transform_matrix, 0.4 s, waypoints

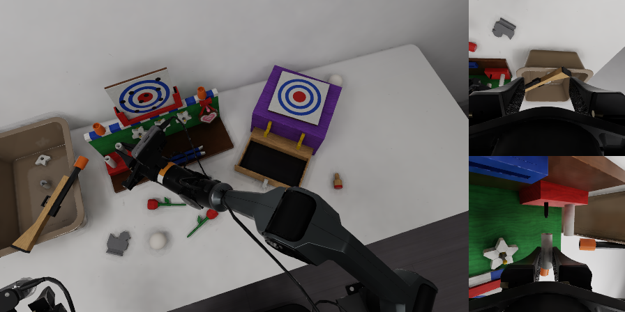R 492 163 103, 73 66 -16, -67 74 0, 15. L 199 331 209, 61 12 -79, -17 99 2, 55. Camera 130 -7 767, 37 -11 -92, -30 -96 0
right matrix: -0.120 -0.668 0.734 0.492 -0.106 0.744 0.660 0.163 -0.987 0.002 -0.160 0.103; gripper: 0.015
left matrix: -0.777 -0.169 0.607 0.199 -0.118 0.985 0.123 0.331 -0.619 0.024 -0.785 0.209; gripper: 0.055

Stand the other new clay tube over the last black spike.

right matrix: -0.114 -0.668 0.735 0.491 -0.099 0.744 0.661 0.162 -0.989 0.002 -0.151 0.088; gripper: 0.007
left gripper: 0.056
